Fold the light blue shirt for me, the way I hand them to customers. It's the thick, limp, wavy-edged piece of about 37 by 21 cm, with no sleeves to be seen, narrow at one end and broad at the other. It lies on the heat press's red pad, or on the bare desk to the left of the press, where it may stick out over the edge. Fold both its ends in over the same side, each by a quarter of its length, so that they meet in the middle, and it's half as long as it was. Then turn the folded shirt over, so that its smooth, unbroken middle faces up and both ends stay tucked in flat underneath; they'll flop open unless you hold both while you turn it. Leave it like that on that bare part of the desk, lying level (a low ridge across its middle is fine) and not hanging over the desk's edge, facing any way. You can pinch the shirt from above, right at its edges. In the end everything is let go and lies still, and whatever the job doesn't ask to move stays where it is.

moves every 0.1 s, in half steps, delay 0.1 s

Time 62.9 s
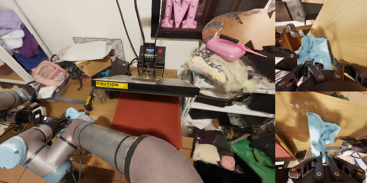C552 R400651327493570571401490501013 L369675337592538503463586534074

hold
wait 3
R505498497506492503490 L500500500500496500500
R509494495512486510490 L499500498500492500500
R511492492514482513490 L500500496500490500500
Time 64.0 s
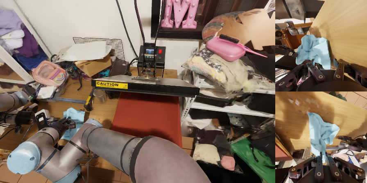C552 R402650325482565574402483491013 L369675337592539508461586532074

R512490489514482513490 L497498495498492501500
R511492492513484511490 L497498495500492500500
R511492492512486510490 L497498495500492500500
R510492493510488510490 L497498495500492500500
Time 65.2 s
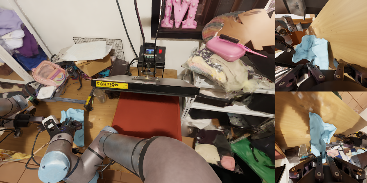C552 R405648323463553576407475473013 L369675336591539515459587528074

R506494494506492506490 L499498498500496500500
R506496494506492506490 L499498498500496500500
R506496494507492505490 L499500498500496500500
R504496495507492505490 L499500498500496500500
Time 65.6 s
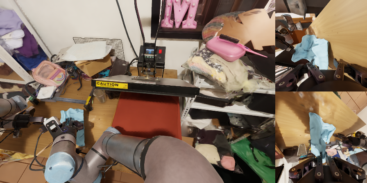C552 R406647322459551576409473469013 L368675335591539516458587527074

R504496495506492506490
R503500496505494504490
hold
hold
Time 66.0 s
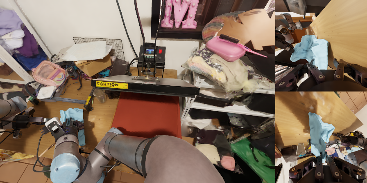C552 R406646322456548576410472466013 L368675335590539518457587526074

R502504499
R502506499
R500504500
hold
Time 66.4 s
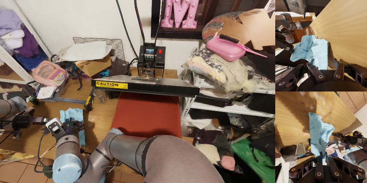C552 R406646322455547576411471465013 L368675335590539518457587526074

hold
hold
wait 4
L513504502497502499500
L524506503497504499500
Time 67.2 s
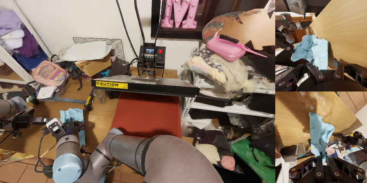C552 R406647322455547576411472465013 L368675335590539518457587526074

L537508505496508500500
L543510504496508500500
L548510504496510500500
L541508505497508499500
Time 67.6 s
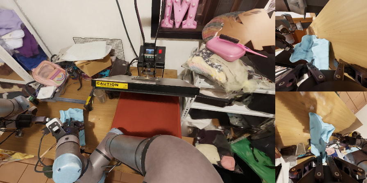C552 R406647322455547576411472465013 L372676336591539515458587526074

L540504504497506499500
L542502503
L542500503
L541500501
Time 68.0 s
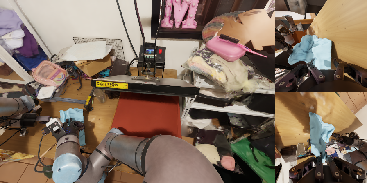C552 R406647322455547576411472465013 L377677336591539512459587526074

L538498500
L536498499
L534498500
L531498499
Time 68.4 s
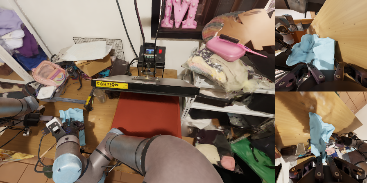C552 R406647322455547576411472465013 L381677336591539511459588526074

L530500500
L521500500
L511496499503504494480
L501494497505506488480
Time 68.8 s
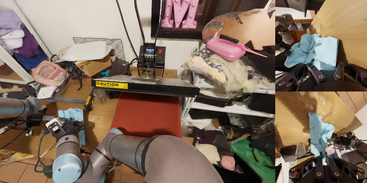C552 R406647322455547576411472465013 L384677336591539511459588526074

L495492496506510486480
L486488494508512480490
L475482491509514475468
L472480490510516472461
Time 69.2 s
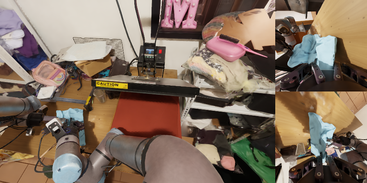C552 R406647322455547576411472465013 L384676336594534508465589530053

L472480490511518469461
L480486492508512477460
L486490496505508484460
L492496498502504492469
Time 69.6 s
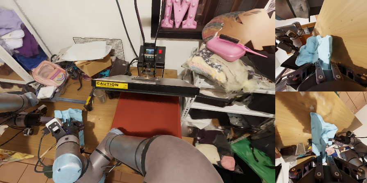C552 R406647322455547576411472465014 L381673335597523503478591535026

L495498498502502495478
L497500499501500497478
L499500498499500498478
hold
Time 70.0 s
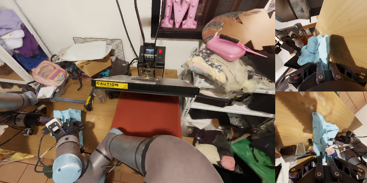C552 R406647322455547576411472465014 L381673334598520502481591536021

hold
hold
hold
hold
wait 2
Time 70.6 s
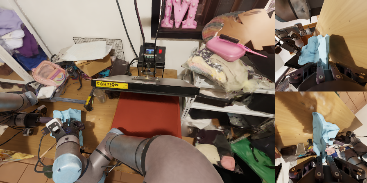C552 R406647322455547576411472465014 L381673334598519502481591536021

hold
hold
hold
hold
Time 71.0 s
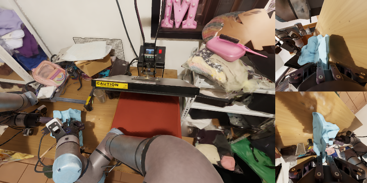C552 R406647322455547576411472465014 L381673334598520502481591536020

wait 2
R497502504496504493490 L500496500503500501490
R492502506494508485490 L502494499
R488502511492512477490 L504490498504500500490
R484500513490514473490 L504490498504500500490
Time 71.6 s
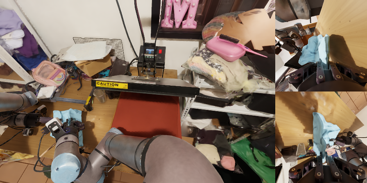C552 R406647322457549576410474466014 L381673334598520502481591536020

R482502514490514469490 L504488498506500499490
R481502512490514469490 L505486497
R481502512492514468490 L505486497506500499490
R483504511492514468490 L505486497
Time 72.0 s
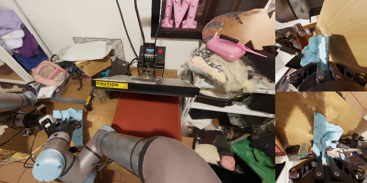C552 R404648324468557576405484473013 L381671334598520502481590539020

R481510512493516461490 L507484496507500501490
R480518513493518452490 L507482496507500501490
R482514509495514460514 L505486497507500501490
R488512507496510471514 L504490498
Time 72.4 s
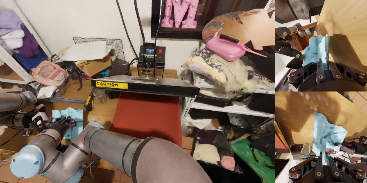C552 R402649325483563575402498479013 L382669333598520503481589541020

R492508502498506483515 L502494499
R496506502500502491515
R497504499500502496512
R497504499
